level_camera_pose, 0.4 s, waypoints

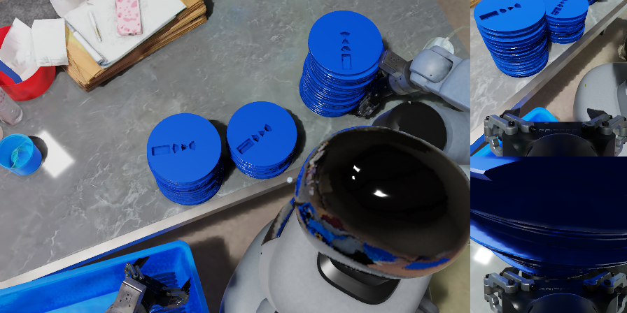R 337 1307 634, -39 90 18, 42 0 91, 103. L -145 1155 145, 28 79 55, 90 0 -44, 103. Camera 1311, 0 94 33, 100 0 0
R584827408461590518542500591103 L464789286528579555590500456103

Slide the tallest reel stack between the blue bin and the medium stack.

R568827414459590514532499595103 L464789286528579555590500455103
